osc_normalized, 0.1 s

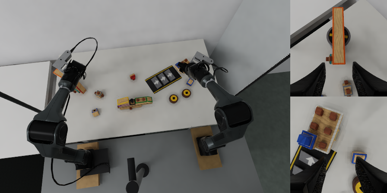R 399 -278 91, 32 -9 -94, -59 -80 -12, 53. L 375 337 182, 30 42 -85, 81 -58 0, 49. Camera -46 -5 908, 37 -2 -93, -9 -100 -2

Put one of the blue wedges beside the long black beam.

[-0.022, -0.008, -0.016, 0.003, 0.012, -0.022, -0.11, 0.000, 0.000, 0.000, 0.000, 0.000, 0.000, -0.04]
